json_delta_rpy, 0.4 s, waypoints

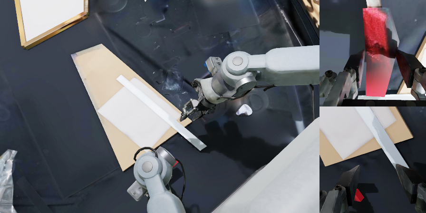R 323 -78 118, 10 43 -90, -41 -80 -43, 52. L 250 107 65, 4 -13 -99, 99 12 3, 42. Camera 143 200 1126, 26 -22 -94, -64 -77 0

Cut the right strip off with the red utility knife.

{"right": {"position": {"x": -14.9, "y": -16.6, "z": 39.5}, "rotation": {"roll": 17.5, "pitch": 15.8, "yaw": -18.4}, "grip": 0.53}, "left": {"position": {"x": 33.1, "y": -55.1, "z": 49.0}, "rotation": {"roll": -27.0, "pitch": -11.0, "yaw": -5.4}, "grip": 0.22}}
